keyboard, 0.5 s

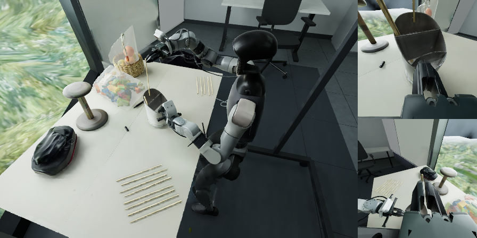R -131 401 724, -73 17 -66, -67 -3 74, 3. L -83 640 670, -55 22 81, 83 -1 56, 0. Camera 757, 0 72 69, 100 0 0

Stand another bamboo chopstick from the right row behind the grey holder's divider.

R> a18 f106 s13 i4 l5 x3
